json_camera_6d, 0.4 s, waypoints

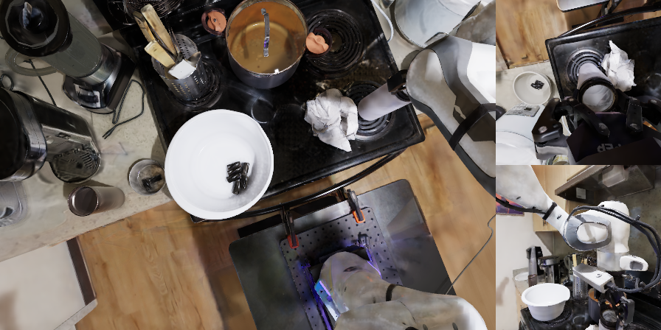R 368 -178 690, -1 8 100, -98 17 -3, 68. Camera 916, 0 -7 -100
{"arm": {"position": [0.368, -0.178, 0.690], "rotation": [0.173, 0.982, -0.073, -0.985, 0.172, -0.025], "gripper": 0.068}}

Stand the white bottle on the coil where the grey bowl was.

{"arm": {"position": [0.373, -0.177, 0.713], "rotation": [0.173, 0.983, -0.064, -0.985, 0.173, -0.013], "gripper": 0.027}}
